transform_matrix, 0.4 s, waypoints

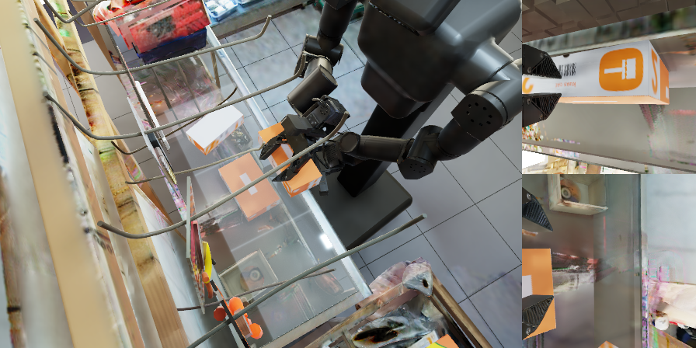R 380 -34 53, 71 -11 -69, -15 -99 0, 72. L 323 -113 -183, 88 -45 -17, 15 -8 99, 17. Camera 631 282 956, -23 -32 -92, -82 58 0
right matrix: 0.686 -0.145 0.713 0.380 -0.098 -0.989 -0.107 -0.034 0.721 0.004 -0.693 0.053; gripper: 0.072
left matrix: 0.454 0.148 0.878 0.323 0.891 -0.076 -0.448 -0.113 0.000 0.986 -0.166 -0.183; gripper: 0.017

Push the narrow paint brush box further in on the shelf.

right matrix: 0.691 -0.141 0.709 0.378 -0.094 -0.990 -0.105 -0.034 0.717 0.005 -0.697 0.050
left matrix: 0.455 0.153 0.877 0.322 0.890 -0.077 -0.449 -0.113 -0.001 0.985 -0.171 -0.185; gripper: 0.016
